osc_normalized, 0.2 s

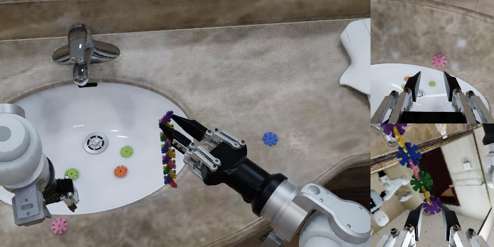R 503 -47 278, 70 71 0, -66 65 37, 31. L 472 166 46, 7 -4 -100, -18 98 -5, 44. Camera 82 -33 963, 52 -4 -85, -8 -100 0

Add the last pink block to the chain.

[0.000, 0.000, 0.000, 0.000, 0.000, 0.000, 0.65, -0.009, 0.001, -0.044, 0.014, 0.020, 0.008, 0.14]
